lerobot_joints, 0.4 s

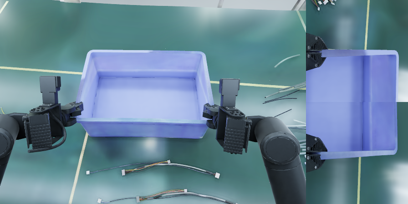R joints -18 -27 10 -117 -92 69 -71, 509 -194 171, 66 3 -75, 3 -100 -1, 5. L joints -11 39 0 -119 95 68 61, 491 285 171, 66 0 -75, 3 -100 3, 4. Camera 164 -3 834, 47 3 -88, 5 -100 0
{"right_j1.pos": -17.8, "right_j2.pos": -26.8, "right_j3.pos": 9.5, "right_j4.pos": -117.2, "right_j5.pos": -91.9, "right_j6.pos": 68.7, "right_j7.pos": -70.5, "right_grip.pos": 5, "left_j1.pos": -11.2, "left_j2.pos": 38.9, "left_j3.pos": -0.1, "left_j4.pos": -119.0, "left_j5.pos": 94.8, "left_j6.pos": 67.8, "left_j7.pos": 61.0, "left_grip.pos": 4}

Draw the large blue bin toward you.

{"right_j1.pos": -14.9, "right_j2.pos": -26.0, "right_j3.pos": 9.6, "right_j4.pos": -120.8, "right_j5.pos": -92.0, "right_j6.pos": 67.6, "right_j7.pos": -72.1, "right_grip.pos": 0, "left_j1.pos": -6.2, "left_j2.pos": 40.4, "left_j3.pos": 3.6, "left_j4.pos": -122.4, "left_j5.pos": 94.3, "left_j6.pos": 67.2, "left_j7.pos": 59.1, "left_grip.pos": 0}
